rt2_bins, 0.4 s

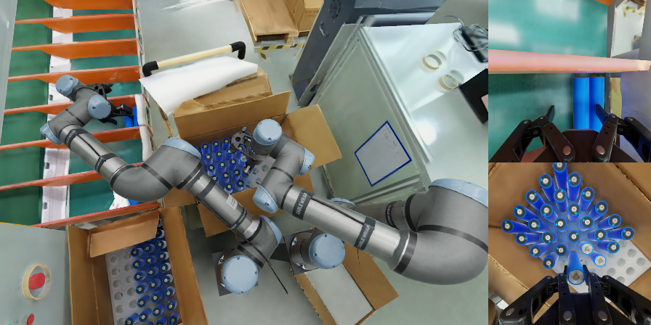R 378 28 202, 3 3 -100, 76 -65 0, 35. L 767 537 50, 5 -31 -95, 0 -95 31, 88. Camera 96 220 1083, 32 -18 -93, -23 -97 11

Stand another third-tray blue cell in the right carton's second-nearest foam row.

0 130 130 126 124 131 128 255 128 128 128 128 128 128 0
